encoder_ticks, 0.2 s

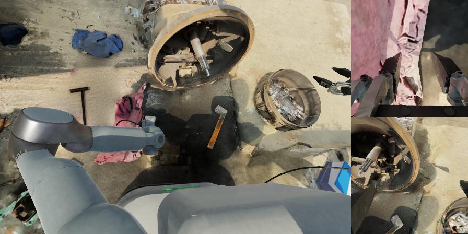R joints -133 28 103 113 64 -35 -33, 419 -456 549, 75 30 -59, 37 -93 0, 101. L joints 15 -56 85 -91 -118 3 -54, 276 145 32, 15 7 -99, -9 -99 -8, 39. Camera 150 196 1028, 22 -23 -95, -6 -97 22
535,2371,3220,3333,2778,1649,1673,101,2217,1412,3020,1009,706,2076,1436,39

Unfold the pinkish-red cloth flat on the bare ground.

535,2371,3220,3333,2778,1649,1673,101,2222,1407,3021,1020,708,2076,1443,39
